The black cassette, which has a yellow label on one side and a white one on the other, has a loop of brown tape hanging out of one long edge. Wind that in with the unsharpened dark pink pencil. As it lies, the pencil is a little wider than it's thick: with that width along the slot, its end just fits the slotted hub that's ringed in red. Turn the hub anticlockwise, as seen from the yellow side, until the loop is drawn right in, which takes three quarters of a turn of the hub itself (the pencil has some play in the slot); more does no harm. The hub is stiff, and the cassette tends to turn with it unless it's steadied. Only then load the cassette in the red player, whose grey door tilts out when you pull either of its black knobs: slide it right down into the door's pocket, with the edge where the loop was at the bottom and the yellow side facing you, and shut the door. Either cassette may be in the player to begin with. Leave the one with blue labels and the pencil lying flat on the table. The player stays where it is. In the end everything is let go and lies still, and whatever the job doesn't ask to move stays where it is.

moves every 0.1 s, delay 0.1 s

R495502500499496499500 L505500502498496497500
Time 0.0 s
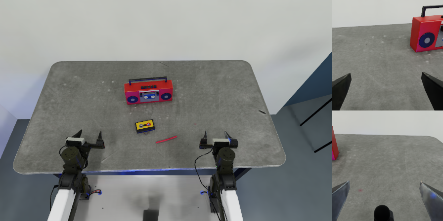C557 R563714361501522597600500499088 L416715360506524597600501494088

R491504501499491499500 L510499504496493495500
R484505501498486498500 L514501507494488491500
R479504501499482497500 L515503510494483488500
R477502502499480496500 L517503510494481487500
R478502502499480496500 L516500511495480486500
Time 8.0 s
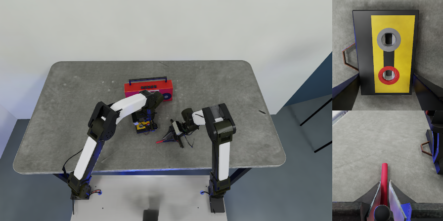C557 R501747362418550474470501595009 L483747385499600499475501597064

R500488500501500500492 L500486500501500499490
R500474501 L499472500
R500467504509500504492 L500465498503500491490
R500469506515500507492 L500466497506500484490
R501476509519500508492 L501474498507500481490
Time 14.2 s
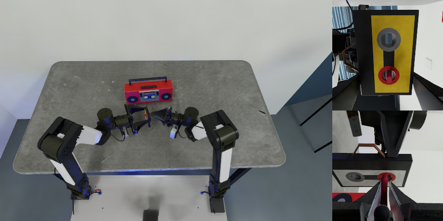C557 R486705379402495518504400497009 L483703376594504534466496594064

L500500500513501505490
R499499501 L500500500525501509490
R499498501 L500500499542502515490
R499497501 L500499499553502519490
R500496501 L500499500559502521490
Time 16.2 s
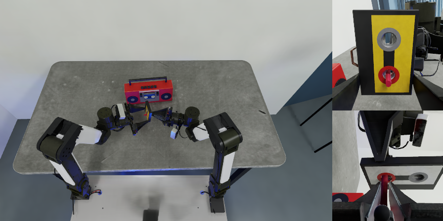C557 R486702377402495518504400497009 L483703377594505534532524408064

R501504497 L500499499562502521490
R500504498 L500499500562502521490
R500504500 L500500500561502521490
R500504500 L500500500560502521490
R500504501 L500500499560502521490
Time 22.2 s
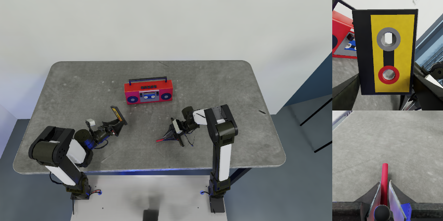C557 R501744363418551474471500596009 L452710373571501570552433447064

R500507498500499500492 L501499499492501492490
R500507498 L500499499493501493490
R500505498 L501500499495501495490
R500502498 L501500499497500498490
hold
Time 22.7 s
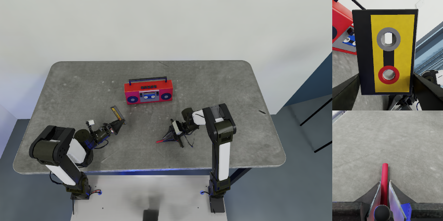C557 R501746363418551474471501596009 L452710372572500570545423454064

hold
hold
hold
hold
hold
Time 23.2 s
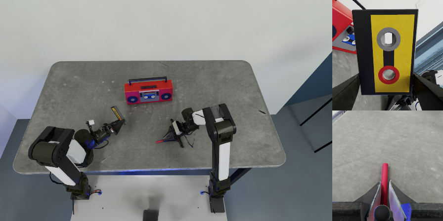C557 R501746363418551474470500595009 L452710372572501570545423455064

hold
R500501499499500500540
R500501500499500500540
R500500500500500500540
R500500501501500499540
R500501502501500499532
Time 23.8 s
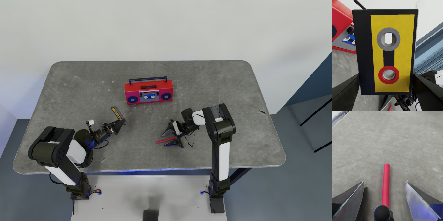C557 R501746362418550473470501595059 L453710372572501570545423455064

R500501502501501499518
R501501502500501499505
R501501501
hold
hold
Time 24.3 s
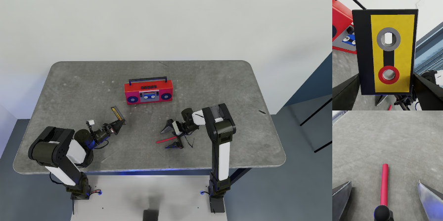C557 R500747362418550474470500595083 L453710372572501570545423455064

R505488502
R509475504499502500500
R506469511499509501500
R499471517499516501500
R495478522499520500500
R493482524499521501500
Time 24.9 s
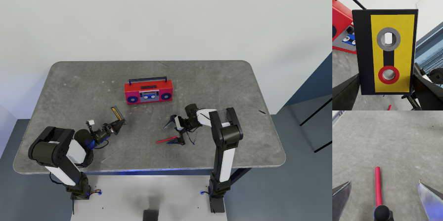C557 R503738367418555485484503599084 L453710372572501570545423455064

R491484524499521501500
R491483524499521501500
R491482524499521501500
R492482524499521501500
R492483524500520501500
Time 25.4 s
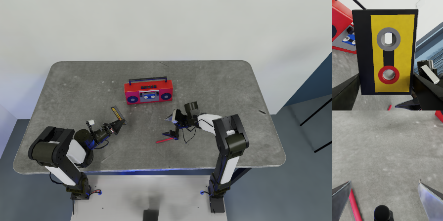C557 R501734377420559513520506598084 L453710372572501570545423455064

R492483524500520500500
R492483523500520500500
R492482523500520500500
R492481524501520501500
R492481524501520501500
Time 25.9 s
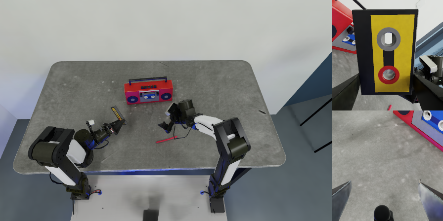C557 R499730388432564537552506585084 L453710372572501570545423455064

R492481524501520500500
R492482523501520500500
R493485522500521500500
R494487522499521499500
R494487522499520499500
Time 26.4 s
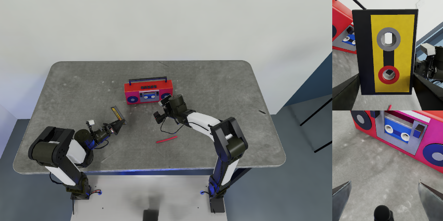C557 R497724398452566557578503562084 L453710372572501570545423455064

R494487521499520499500
R494488521499520499500
R494488521499520499500
R494490522499520499500
R495493521499519499500
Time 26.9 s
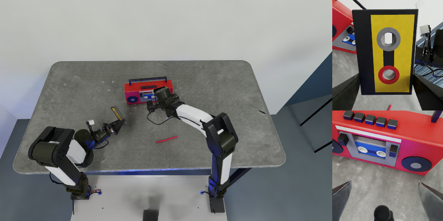C557 R495719409477569568595500533084 L453710372572501570545423455064

R496496513499513500500
R497502510499507501500
R495504511
R495505512501501501500
R496504510
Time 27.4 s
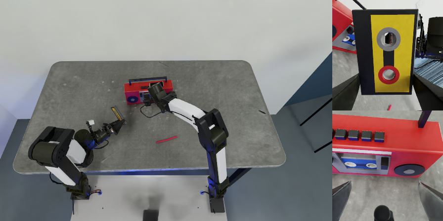C557 R495719415490571570599498516084 L453710372572501570545423455064

R495502510
R494500511501500502500
R494500511
R495502509501500502500
R495502506
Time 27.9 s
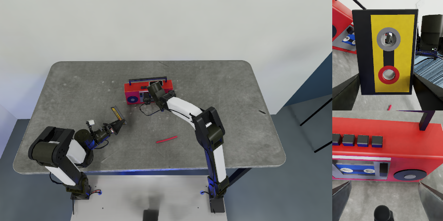C557 R494721418492571570599498514084 L453710372572501570545423455064

R495499505
R495496504
R496497503
R496497503
R496497503
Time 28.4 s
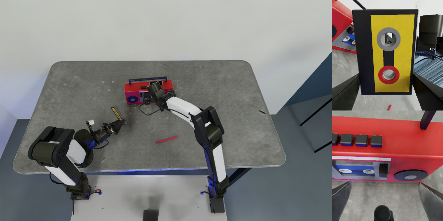C557 R494722419492571570599498514084 L453710372572501570545423455064

R496498503
R497499502
R498500500
hold
hold
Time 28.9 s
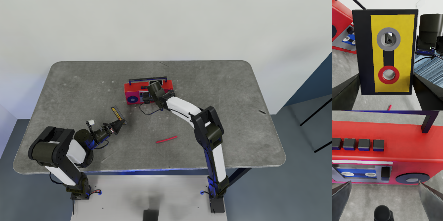C557 R493721420491570571599499514084 L453710372572501570545423455064

hold
R499503507499501499460
R498505514499501500460
R499509513499501500460
R500510509499501499460
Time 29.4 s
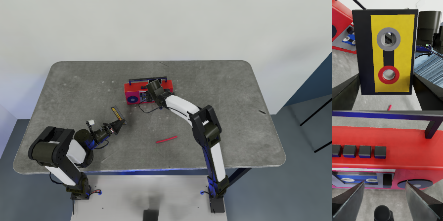C557 R493723424491570570599499513038 L453710372572501570545423455064

R499507506500500499462
R499504504500500500478
R498502502500499501489
R498502502500499501489
R499502503500500501489
R499502503
R499502499505500501490
R500503495510499501490
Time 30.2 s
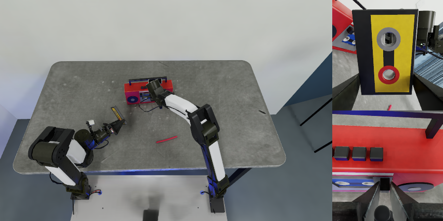C557 R493725425492570571599499513012 L453710372572501570545423455064

R500504490516500502490
R500506487519500502490
R500507486520500502490
R500508486519500502490
R500507491512499501490
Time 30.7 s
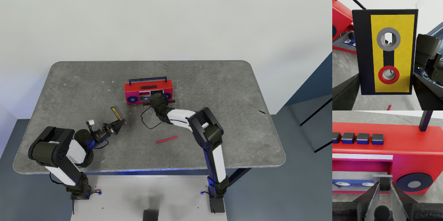C557 R493726419489544589599499513012 L453710372572501570545423455064

R500507492510499500490
R500509491510499500490
R500509491510500500490
R500508493508500500490
R500509494507500500490
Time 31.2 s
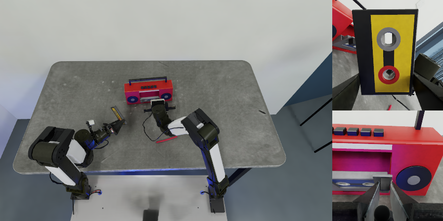C557 R494727417488529595599500513012 L453710372572501570545423455064

R500510493507500499490
R500510493507499499490
R500510494505499499490
R499508496
R500507497
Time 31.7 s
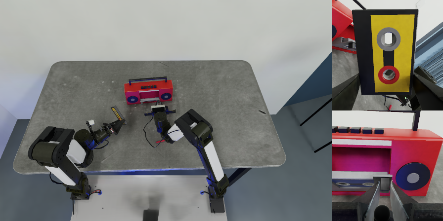C557 R494729415487516598599500513012 L453710372572501570545423455064

R500507498
R499507498
R499507498
R500507498
R500507498
R499506498
R500506498
R500505498
R500505499
R501505499
R502502486498499498516
R503500474498499496516
R503492474498496492512
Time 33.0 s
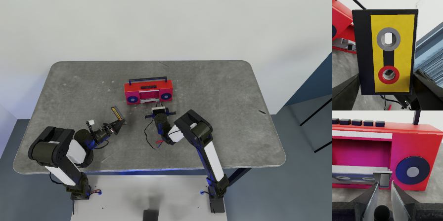C557 R495736408486525596599493516025 L453710372572501570545423455064

R501472485502493492500
R501472491501491489500
R500478493499490487500
R500480495499490487500
R499480496499490487500
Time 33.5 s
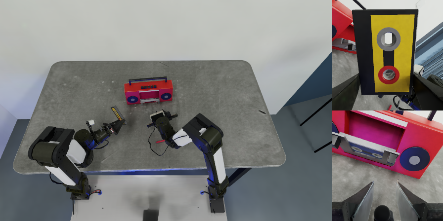C557 R496732401479534592592475530027 L453710372572501570545423455064

R497479498499490487500
R496479499499490487500
R496478501499490487500
R495478502499489487500
R494478504499489487500
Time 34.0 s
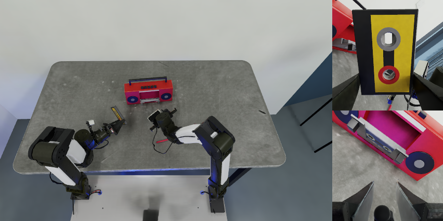C557 R496730398475548584575455548027 L453710372572501570545423455064

R493479505499489487500
R493479506499490487500
R492478508500490487500
R491478510500490487500
R490478511499489487500
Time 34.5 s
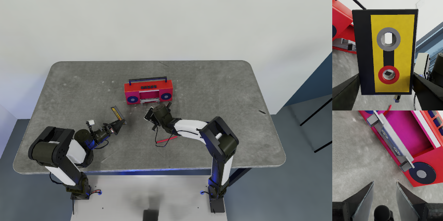C557 R493726398477563574548442565027 L453710372572501570545423455064

R490481511498489487500
R490483511498489487500
R488483514498490486500
R487482516499490486500
R487483516499490486500
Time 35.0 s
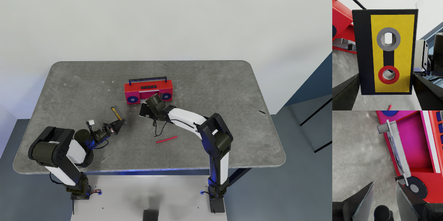C557 R489723402483576563519439577027 L453710372572501570545423455064

R486484517498489486500
R486485519498489486500
R487487519498490487500
R491489514500494492500
R494493512502497497500
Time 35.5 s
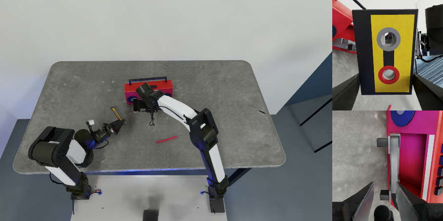C557 R485722407493584554491445583027 L453710372572501570545423455064

R494495514504499501500
R493495516505500502500
R494494516505500503500
R494492516505500503500
R493491516505500504500
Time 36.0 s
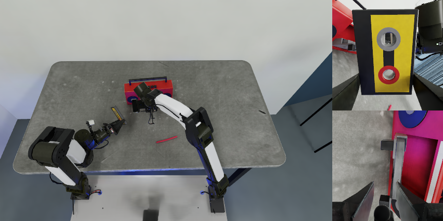C557 R484726409495585553486447584027 L453710372572501570545423455064

R493492515505500504500
R494492515504500503500
R494490513505501504500
R495488511505501504500
R495487509505501504500
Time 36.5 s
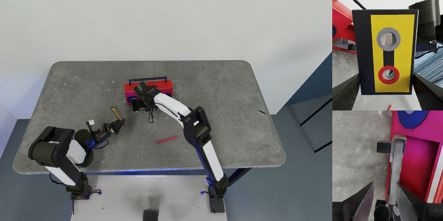C557 R484728411496585552485448584027 L453710372572501570545423455064

R494487509505501505500
R494487509505501505500
R494487509505501505500
R496489508504501504500
R498491505503501503500
R499493503
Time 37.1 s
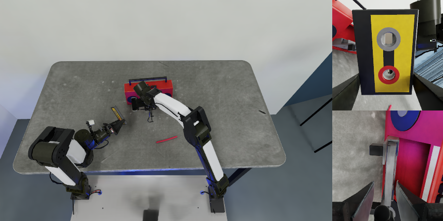C557 R483726413494583555486445582027 L453710372572501570545423455064

R499496502
hold
hold
hold
R501502502501500501500
R501504504503500501500
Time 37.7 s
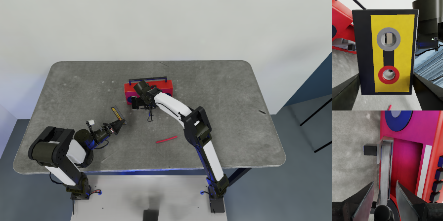C557 R482725414493582556488443581027 L453710372572501570545423455064

R501504503503500501500
R500504504503500501500
R500504505503499501500
R501505505503499501500
R501504504
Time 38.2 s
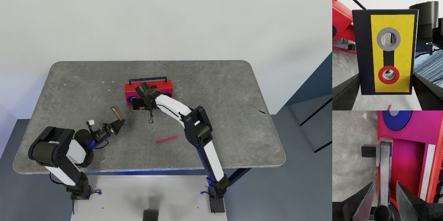C557 R483728415491580559490440579027 L453710372572501570545423455064

R500503504502499500500
R499504505
R499507505
R499509505
R500511504
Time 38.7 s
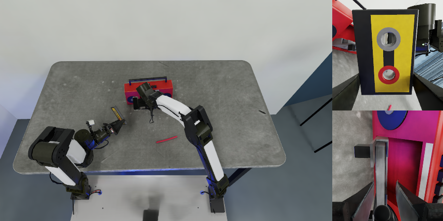C557 R482728417490578562491438578027 L453710372572501570545423455064

R500510504500499499500
R499509505
R499510505
R499509503
R499506501
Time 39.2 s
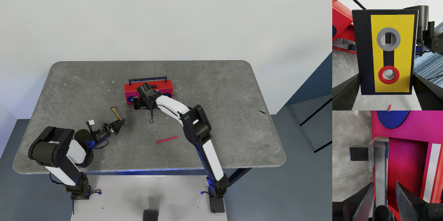C557 R483731420491578562491437577027 L453710372572501570545423455064

R499505500
R499505500
R499505499
R499504499
R499502499
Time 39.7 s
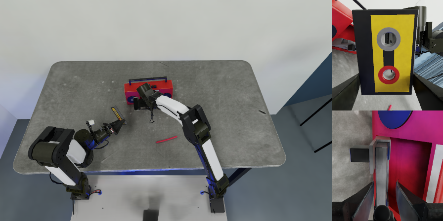C557 R483732420491578562490437577027 L453710372572501570545423455064

R499502499
hold
hold
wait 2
R500500500500500500474
R500500500500500500474
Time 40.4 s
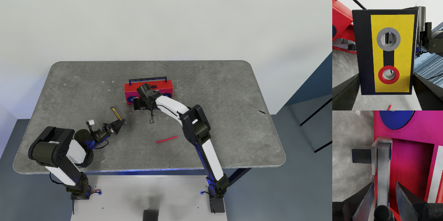C557 R482732420490578562490438578014 L453710372572501570545423455064

R500500500500500500487
R500499501501501500489
R500499501501501500489
R500499501501501500489
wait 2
R501495497
R502490492
R503481485
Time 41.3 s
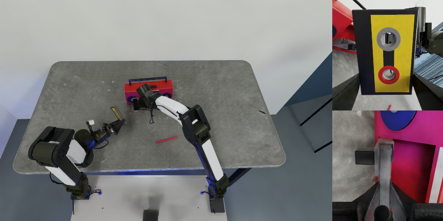C557 R482732419491578562490438577012 L453710372572501570545423455064

R504473481
R504468477
R505466476
R504473482
R506474480
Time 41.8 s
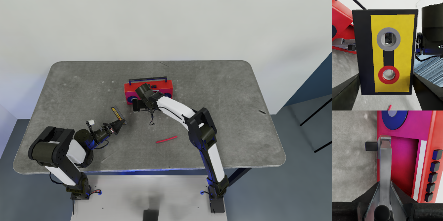C557 R483721410490578562490437577012 L453710372572501570545423455064

R509474476500500499490
R509471473
R510480469502499500490
R513492465504498500490
R512496468504497500490
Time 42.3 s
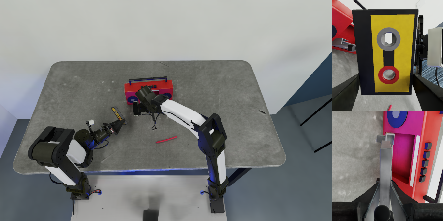C557 R487713395490578562487437577012 L453710372572501570545423455064

R503507484506498501490
R495520496506498501490
R493527500505498500490
R492528503505498500490
R492525506505498501490
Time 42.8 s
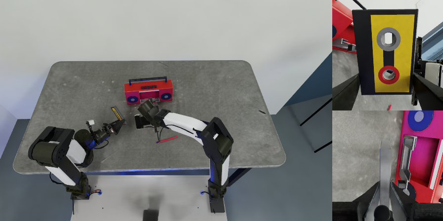C557 R486724390487574566484433572012 L453710372572501570545423455064

R492522508504498501490
R494515507503499501490
R496512505
R499511503
R500509502
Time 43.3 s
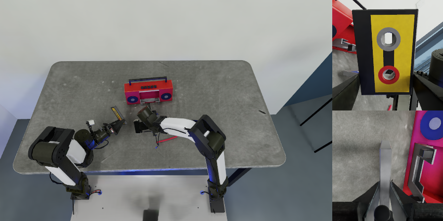C557 R484734392485572568484431570012 L453710372572501570545423455064

R500507502
R500505502
R501505502
R501505502
R501505502501499499490
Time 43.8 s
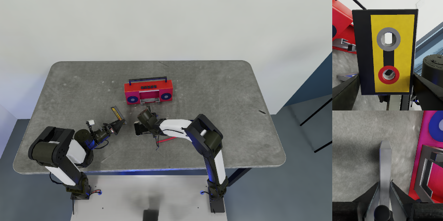C557 R484738392485572568484431570012 L453710372572501570545423455064

R501504501
R502504500
R503503499
R503503499
R504503499
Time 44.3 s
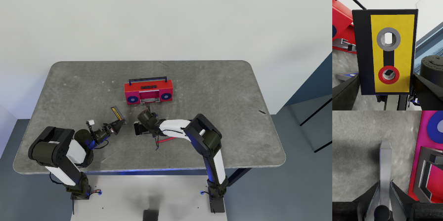C557 R483738393484571569484429569012 L453710372572501570545423455064

R504503499
R503503499
R503503499
R503503498
R503503498
R503502499
R503502499
R502502499499500499516
R502502499500500499516
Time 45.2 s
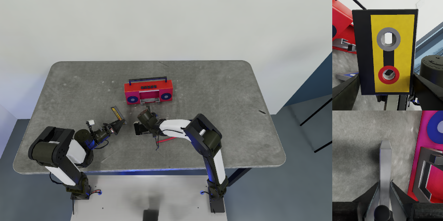C557 R483739393484571569483430569013 L453710372572501570545423455064

R501501500500500500512
R493492504503500504500
R493491504503501504500
R494492503503501503500
R497495502
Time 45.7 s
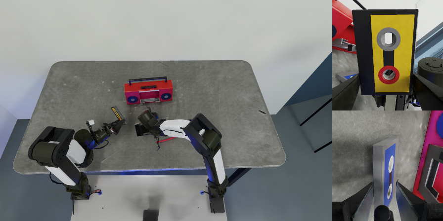C557 R485740392486572568482431570026 L453710372572501570545423455064

R498497501
hold
hold
hold
hold
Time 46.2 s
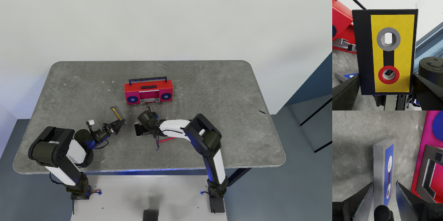C557 R484740393486571568483430569027 L453710372572501570545423455064

hold
R501499495
R502500491
R504499484
R505498478
R505485479498501501500
R505475481497502503500
